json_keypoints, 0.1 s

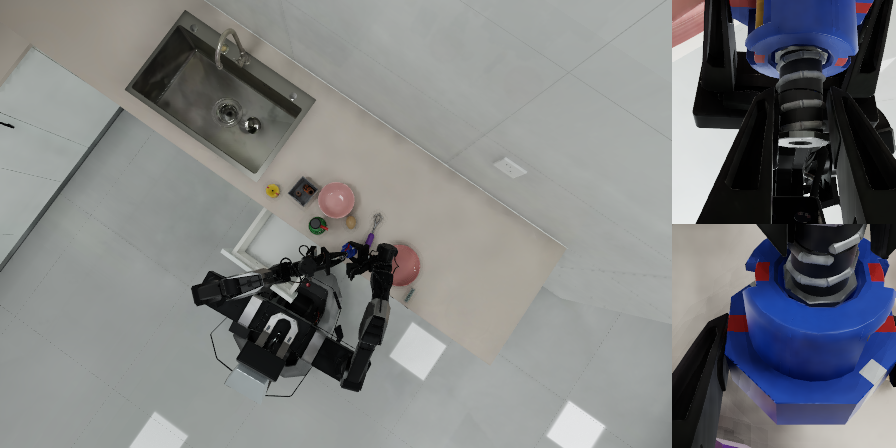R 435 -86 62, 5 80 -60, 73 39 57, 58. L 397 -72 103, 65 -67 -35, 73 44 52, 19. Camera 422 -28 1478, 5 3 -100, 49 -87 0
{"right": {"points": [429.3, -181.2, 134.5, 406.9, -100.7, 39.9, 463.5, -70.6, 84.2]}, "left": {"points": [318.0, 8.7, 144.8, 410.8, -63.1, 112.8, 382.3, -80.2, 92.4]}}

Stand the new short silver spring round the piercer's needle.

{"right": {"points": [429.3, -181.2, 134.4, 421.6, -92.9, 51.4, 448.8, -78.5, 72.6]}, "left": {"points": [320.1, 7.5, 142.1, 406.6, -68.0, 105.6, 392.0, -76.9, 95.1]}}
